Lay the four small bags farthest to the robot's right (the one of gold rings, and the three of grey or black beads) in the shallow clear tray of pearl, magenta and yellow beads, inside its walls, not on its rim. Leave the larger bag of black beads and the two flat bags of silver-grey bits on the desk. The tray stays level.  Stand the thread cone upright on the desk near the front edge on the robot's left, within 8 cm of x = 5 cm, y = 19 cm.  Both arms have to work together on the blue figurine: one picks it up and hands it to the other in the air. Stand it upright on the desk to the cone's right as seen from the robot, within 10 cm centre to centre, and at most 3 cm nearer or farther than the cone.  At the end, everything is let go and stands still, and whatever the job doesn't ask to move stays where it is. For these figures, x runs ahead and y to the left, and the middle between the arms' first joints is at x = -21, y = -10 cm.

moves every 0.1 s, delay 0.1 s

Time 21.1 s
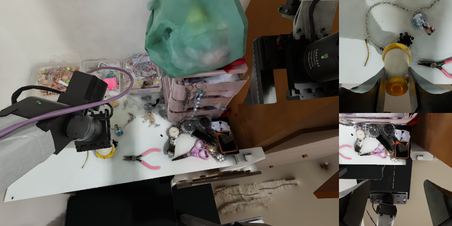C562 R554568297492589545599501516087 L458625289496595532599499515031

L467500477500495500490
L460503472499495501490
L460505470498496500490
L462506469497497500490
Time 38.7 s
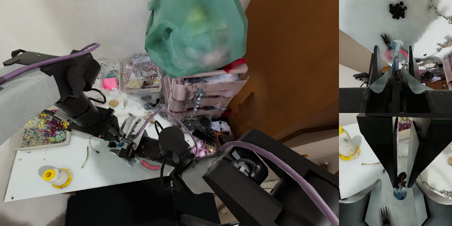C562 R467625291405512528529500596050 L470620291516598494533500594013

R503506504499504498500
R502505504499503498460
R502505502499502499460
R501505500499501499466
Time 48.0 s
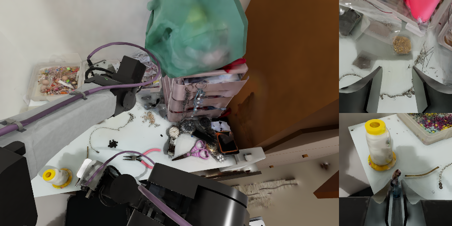C562 R445637270406514532532500595012 L460632326457573553580504560047

L503499505504500500500
L501498504503500500500
L500498503
hold
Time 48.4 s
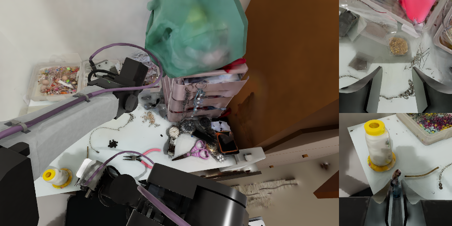C562 R444637270406514532533500595012 L461632327456571556580502560047

hold
hold
hold
R500500500500499499540
R500500500500499499540
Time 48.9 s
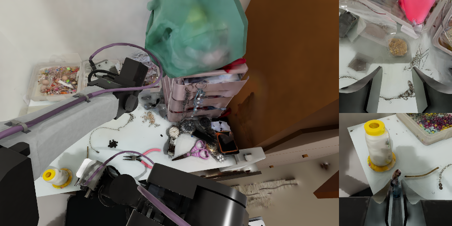C562 R444637270406514532533500595016 L461632327456570556580502560047

R500499500500499500532
R499496500
R499495500
R499494501
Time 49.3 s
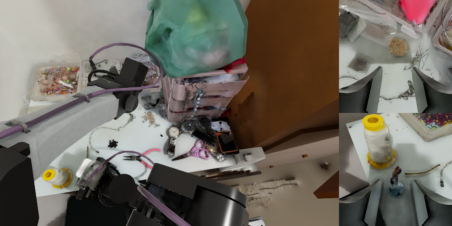C562 R445638270407516532533500595051 L461632327456570556580502560047

R499494501
R508487497 L496501506495500496500
R517479493 L491502512491500493500
R526472490 L488503520495501496500
R529466489 L483505522501501500500
R534470495500501500500 L490516513
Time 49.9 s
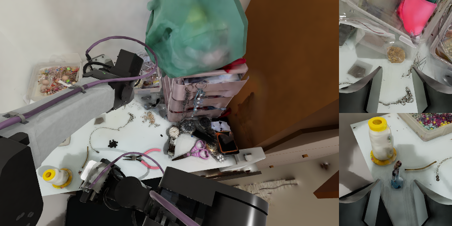C562 R449633268406515532532500595051 L458632331457572554579502561047

R541479500498504496500 L498523511503502501500
R532491502498503495500 L500522507
R533496502497504493500 L500520505
R538500502496504491500 L500514507
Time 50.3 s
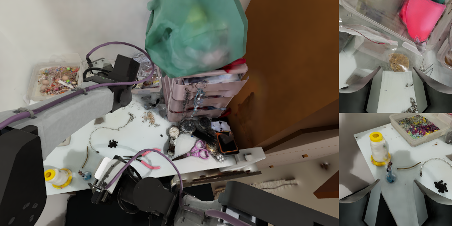C562 R458623269407513536536500593051 L456637333457572555580503559047

R534502500496503492500 L500510507
R535497502496503493500 L499508505
R538502500495503491500 L499507504
R534506499495503491500 L499506504
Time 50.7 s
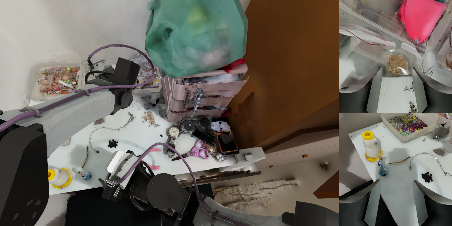C562 R467618271410516540541501591051 L457639333457571556581502559047

R536503498496503491500 L499506503
R539508498494503489500 L499506503
R535510498495502490500 L499505502
R536508498495502490500 L499502502
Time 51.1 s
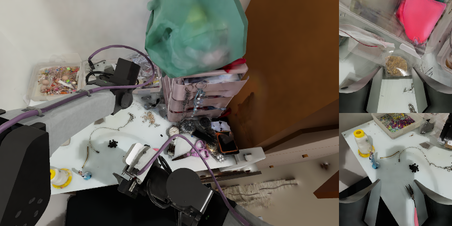C562 R477612274413518546547501589051 L457639334457571556581501559047

R539513496493502488500 L499503501
R533513496494502489500 L498503500
R534507496494502490500 L498502500
R536508497493501489500 L499502499
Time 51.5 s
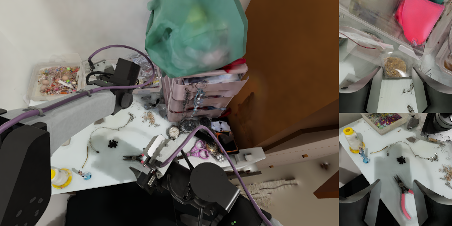C562 R487610275416523550551501586051 L457639335457570557581501559047

R529503498495501492500 L499502499
R526495498497500494500 L499502499
R523497495496499493500 L499502499
R525495497496500494500 L499502499
